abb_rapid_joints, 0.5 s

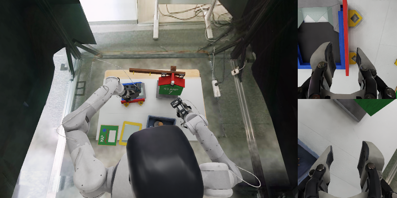R joints -92 -52 73 -128 -68 -1 70, 422 -184 153, 66 21 -72, 52 -82 24, 43. L joints 25 -60 -6 -60 40 -52 -34, 523 149 101, 8 -41 -91, -99 -10 -4, 36. Camera 29 17 1239, 39 1 -92, 0 -100 -1
T_ROB_R: MoveAbsJ [-91.9,-52.3,73.0,-127.7,-68.5,-1.3,70.3], vmax, fine, tool0;
T_ROB_R: g_MoveTo 42.9;
T_ROB_L: MoveAbsJ [24.7,-59.5,-6.2,-60.2,40.2,-51.7,-33.8], vmax, fine, tool0;
T_ROB_L: g_MoveTo 36.0;

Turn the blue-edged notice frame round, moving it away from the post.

T_ROB_R: MoveAbsJ [-90.2,-52.9,72.4,-127.5,-65.1,4.7,74.2], vmax, fine, tool0;
T_ROB_R: g_MoveTo 37.1;
T_ROB_L: MoveAbsJ [22.9,-60.6,0.0,-54.5,40.4,-53.5,-27.4], vmax, fine, tool0;
T_ROB_L: g_MoveTo 35.1;
